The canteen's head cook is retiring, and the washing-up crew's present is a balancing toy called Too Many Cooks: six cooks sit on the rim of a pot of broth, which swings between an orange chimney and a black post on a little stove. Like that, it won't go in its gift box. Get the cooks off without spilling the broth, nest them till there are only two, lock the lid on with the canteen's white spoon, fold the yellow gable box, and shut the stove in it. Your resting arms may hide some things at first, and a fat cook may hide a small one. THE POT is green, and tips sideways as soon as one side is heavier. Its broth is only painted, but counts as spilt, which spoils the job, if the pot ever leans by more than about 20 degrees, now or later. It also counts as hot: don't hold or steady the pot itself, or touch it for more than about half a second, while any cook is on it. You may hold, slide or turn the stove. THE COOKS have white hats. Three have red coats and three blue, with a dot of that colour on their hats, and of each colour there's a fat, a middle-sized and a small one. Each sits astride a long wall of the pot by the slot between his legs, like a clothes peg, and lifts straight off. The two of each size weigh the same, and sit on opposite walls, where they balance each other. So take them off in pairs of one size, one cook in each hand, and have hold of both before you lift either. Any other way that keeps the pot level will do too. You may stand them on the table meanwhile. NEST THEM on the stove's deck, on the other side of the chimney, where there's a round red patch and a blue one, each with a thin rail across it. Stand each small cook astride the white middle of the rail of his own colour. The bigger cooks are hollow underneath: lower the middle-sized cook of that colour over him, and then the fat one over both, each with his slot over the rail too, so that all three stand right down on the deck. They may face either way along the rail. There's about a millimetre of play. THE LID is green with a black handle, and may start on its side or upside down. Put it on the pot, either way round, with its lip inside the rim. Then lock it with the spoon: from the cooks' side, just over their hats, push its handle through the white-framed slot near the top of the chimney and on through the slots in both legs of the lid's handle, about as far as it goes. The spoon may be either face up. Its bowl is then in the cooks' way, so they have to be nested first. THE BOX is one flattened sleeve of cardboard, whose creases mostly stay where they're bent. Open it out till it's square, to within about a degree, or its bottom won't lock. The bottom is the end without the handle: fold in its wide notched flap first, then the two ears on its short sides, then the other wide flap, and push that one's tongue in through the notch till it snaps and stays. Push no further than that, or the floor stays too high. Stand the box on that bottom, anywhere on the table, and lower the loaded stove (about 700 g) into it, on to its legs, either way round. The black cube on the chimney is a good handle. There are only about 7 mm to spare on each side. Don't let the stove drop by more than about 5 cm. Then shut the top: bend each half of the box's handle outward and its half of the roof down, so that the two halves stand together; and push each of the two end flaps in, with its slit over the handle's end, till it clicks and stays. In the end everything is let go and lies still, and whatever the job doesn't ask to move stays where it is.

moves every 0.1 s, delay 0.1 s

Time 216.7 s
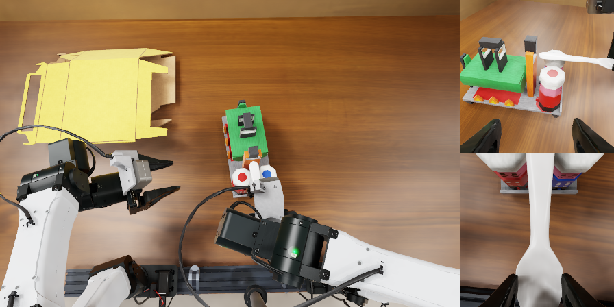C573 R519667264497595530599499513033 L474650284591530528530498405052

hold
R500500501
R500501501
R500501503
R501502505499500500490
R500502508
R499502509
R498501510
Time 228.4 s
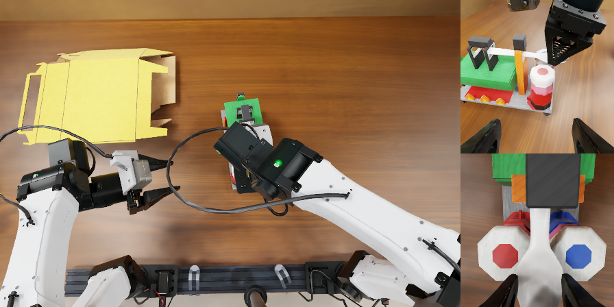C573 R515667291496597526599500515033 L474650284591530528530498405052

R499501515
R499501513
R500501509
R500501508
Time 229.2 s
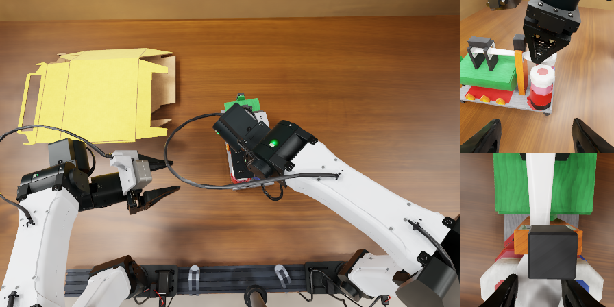C573 R514667298496597525599500515033 L474650284591530528530498405052

R500501507
R500501505
R500500503
R500500503
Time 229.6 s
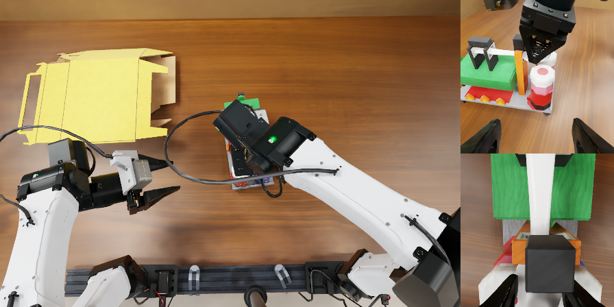C573 R514668299497597525599499516033 L474650284591530528530498405052

R500500503
R500500503
R500500502
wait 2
R500500502501501500526 L499502502498497500491
R500500502501501500526 L499503504496495500491
R501501500500501500516 L499506505491490500495
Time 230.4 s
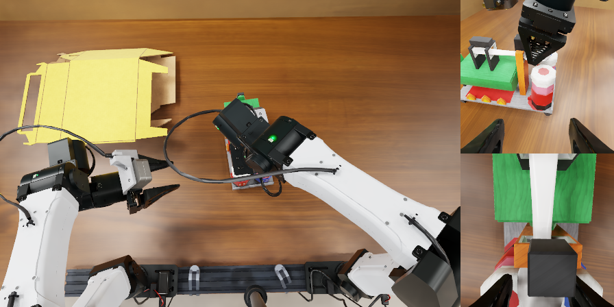C573 R513667300495596526599500516058 L473650285590530530532500405043

R503502498 L500509504485486499500
R504499496 L499510505479481497500
R505496494 L499511506474478494500
R503489492 L498512507472476492500
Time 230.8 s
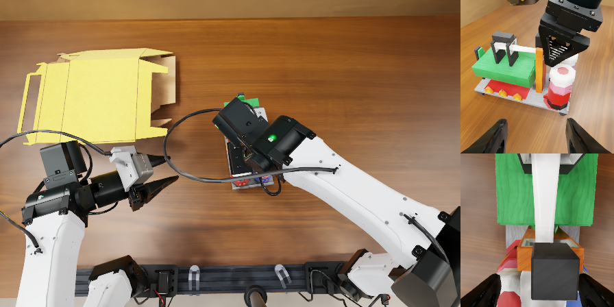C573 R513667300496597526599500516058 L472651289584532543547497412043

R500481490 L497513507471475491500
R498471490 L496514508472474492500
R498466490502501502500 L494514510473474492500
R500465496501500502492 L493514512475473493500
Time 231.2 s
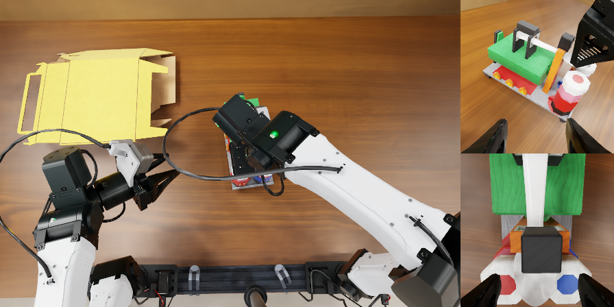C573 R515662298499597523599498515058 L472652292576536554564476427043

R501465505500499502492 L492514513476473494500
R500466517497499501500 L491510514479473495500
R498472526494498500500 L489506516481473496500
R496488519495497500500 L488507517482472496500
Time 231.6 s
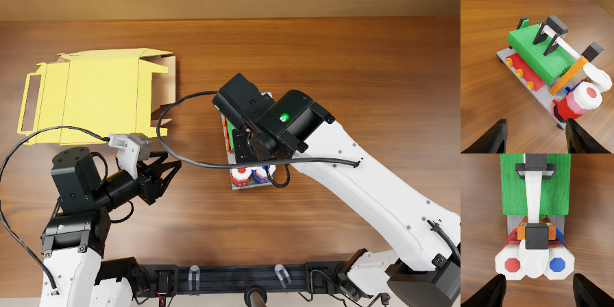C573 R515651301499597522599498514051 L471654295567544560574460446043

R496498507496496501500 L487507518483472497500
R498500496497496501500 L487503519484472497500
R498499495498497501500 L487500521485472498500
R499501496 L487496522486471498500
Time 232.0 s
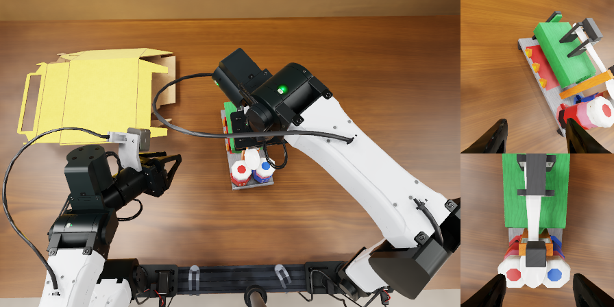C573 R514649305498598520599499516051 L470657298554553565582450472043

R499501496 L487497522486471498500
R499500496 L486499520485471498500
R500500497 L486499520486471498500
L486500519487471498500
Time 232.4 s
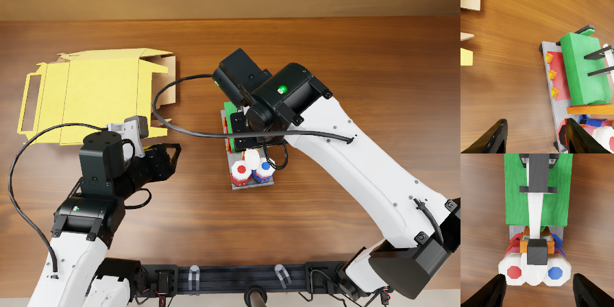C573 R514649304498598518599499517051 L468659304539565565583445505043

L487501518487471499500
L487501517487471499500
L487500518488472499500
L487499518488472499500
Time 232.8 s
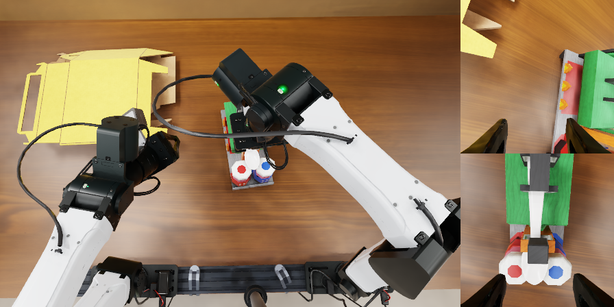C573 R514649304497598518599499517050 L466662307526576559577447535043

L488499518489473499500
L489499518489473499500
L490500517489473499500
L490503514488474499500
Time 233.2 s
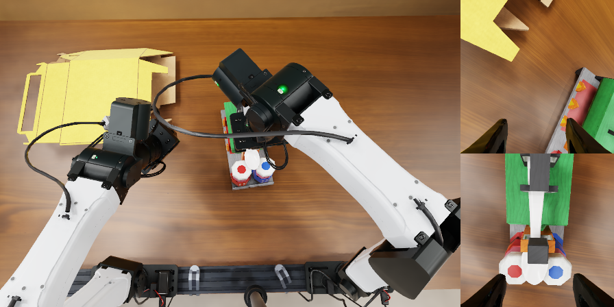C573 R514649304497598518599499517050 L464664311514585550565454560043

L489506512487474499500
L488505513487474500500
L488503515488474500500
L487499521491473500500
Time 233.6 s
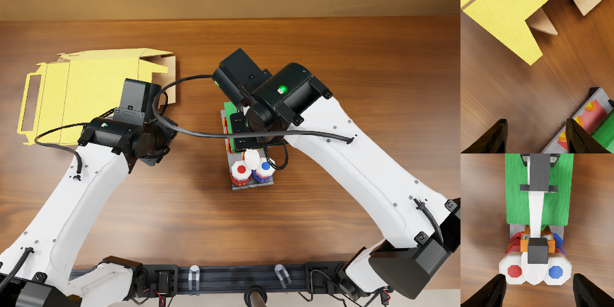C573 R514649304497598518599499517050 L463667312508593537550465579043

L487497523492473501500
L488496519495479502500
L490499515494479501500
L492501513491479499500
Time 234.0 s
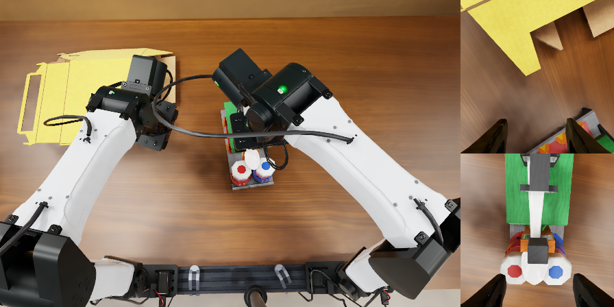C573 R514649304497598518599499517050 L462667317503597526530474592043

L492502511493483500500
L492504510493484500500
L493504506492485500500
L493505507492485500500
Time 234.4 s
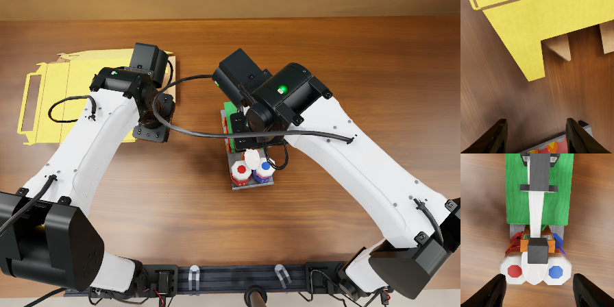C573 R514649304498598518599499517050 L460668319501599517516483597043

L494507507490484500500
L494507506489483499500
L494506507491484499500
L495504506495489500500
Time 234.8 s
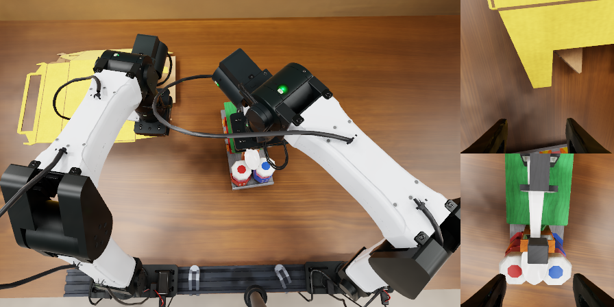C573 R514649304498598518599499517050 L459671320500600503500497600043

L496501505498494501500
L497500503500496501500
L497500503500497502500
L496501502
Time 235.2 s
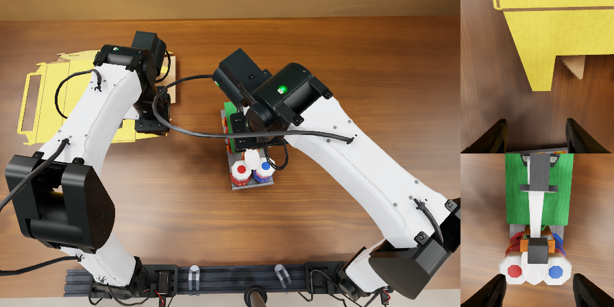C573 R514649304498598518599499517050 L459671320501600501496499600043

L496501503
L497501502
L497501502
L497500501
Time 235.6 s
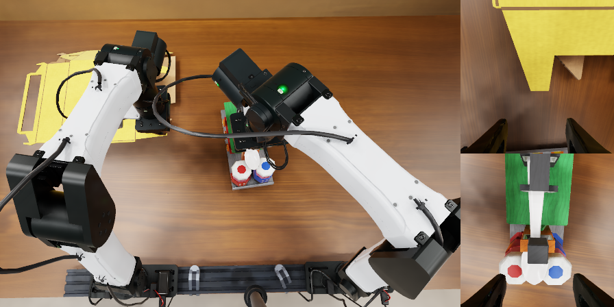C573 R514649304498598518599499517050 L459671321501600501494499600043

L497500501
L497500500
L498500500
hold
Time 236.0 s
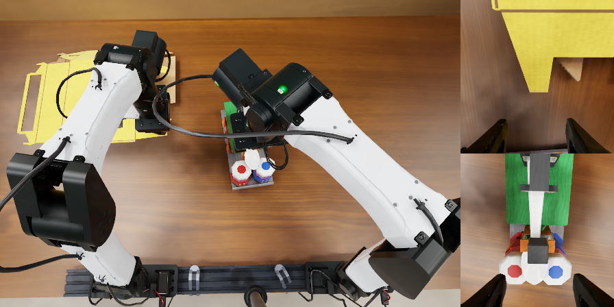C573 R514649304498598518599499517050 L458671321500600501494499600043

hold
hold
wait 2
R500502500498501500500 L498507496498501501500
R500503501496501499500 L495514493497501502500
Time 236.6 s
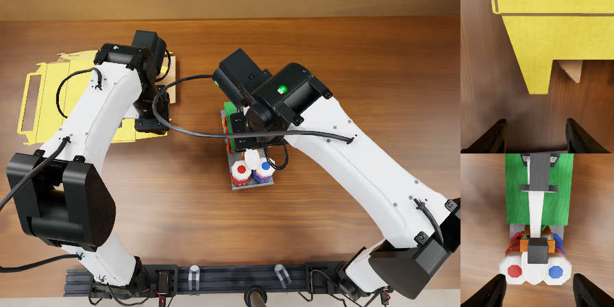C573 R514649304498598518598499517050 L458671321499600501494499600043

R498507503491501499500 L493520493497502504500
R495511508487502499500 L491526492497503505500
R493518510487501499500 L491527495498503504500
R493521508489500500500 L492525494498503503500
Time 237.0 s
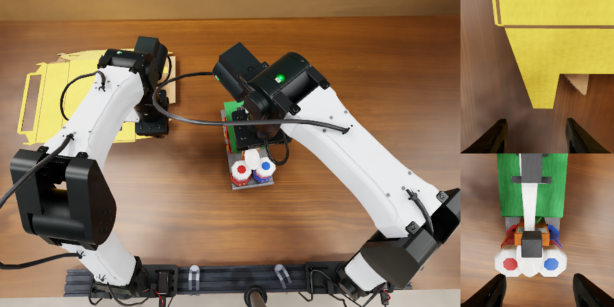C573 R515651305502600508599497515050 L456677320496600500494500600043

R493516505492500501500 L493520494498503503500
R495513504494500501500 L496516495499502502500
R496513503496500501500 L498513497
R497515503497500501500 L500512498499501500500
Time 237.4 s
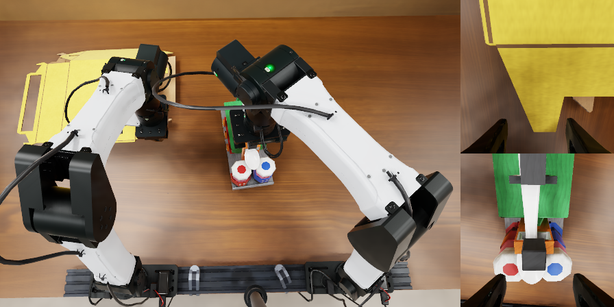C573 R515654305502600503599498515050 L455681320494600500495500600043

R498517502497499500500 L500512498
R499519501496499499500 L501513499500501499500
R499518502497500500500 L502513499500500498500
R498516503 L502512498
